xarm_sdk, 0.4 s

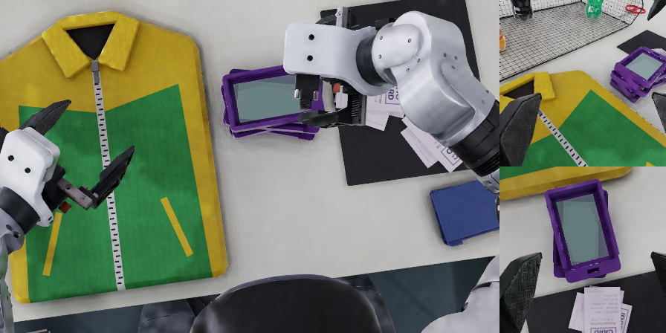R 311 -75 119, 15 54 -83, 98 -21 3, 82. L 282 152 140, 66 -68 -33, -69 -72 10, 82. Camera 93 17 987, 15 -2 -99, -14 -99 0
right.set_servo_cartesian([310.9, -75.1, 118.8, 177.6, -33.9, 79.1])
right.set_gripper_position(850)
left.set_servo_cartesian([282.2, 152.5, 139.8, 163.2, -69.7, -27.9])
left.set_gripper_position(850)

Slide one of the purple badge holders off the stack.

right.set_servo_cartesian([311.7, -43.1, 88.2, 179.2, -14.9, 92.6])
